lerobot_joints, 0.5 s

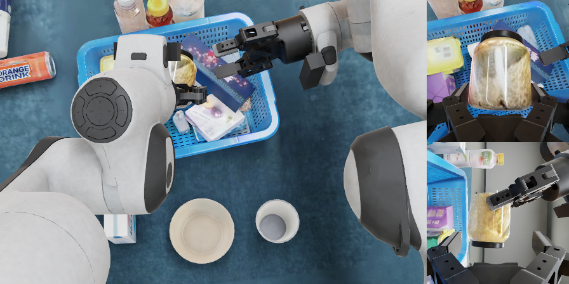R joints 11 39 -16 -105 83 76 79, 551 -17 215, -22 97 -4, -2 4 100, 85. L joints 14 -2 -37 -149 -19 175 -42, 509 66 203, 42 -19 -89, -16 -98 13, 70. Camera 161 22 1031, 29 -2 -96, -8 -100 0
{"right_j1.pos": 11.4, "right_j2.pos": 38.6, "right_j3.pos": -15.9, "right_j4.pos": -105.0, "right_j5.pos": 83.1, "right_j6.pos": 75.8, "right_j7.pos": 79.2, "right_grip.pos": 100, "left_j1.pos": 14.3, "left_j2.pos": -1.9, "left_j3.pos": -36.6, "left_j4.pos": -149.2, "left_j5.pos": -18.9, "left_j6.pos": 174.8, "left_j7.pos": -42.0, "left_grip.pos": 83}

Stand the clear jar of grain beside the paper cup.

{"right_j1.pos": 10.1, "right_j2.pos": 42.1, "right_j3.pos": -14.9, "right_j4.pos": -101.8, "right_j5.pos": 84.0, "right_j6.pos": 73.6, "right_j7.pos": 79.9, "right_grip.pos": 100, "left_j1.pos": 13.3, "left_j2.pos": -5.3, "left_j3.pos": -35.8, "left_j4.pos": -150.5, "left_j5.pos": -22.6, "left_j6.pos": 174.1, "left_j7.pos": -40.1, "left_grip.pos": 59}
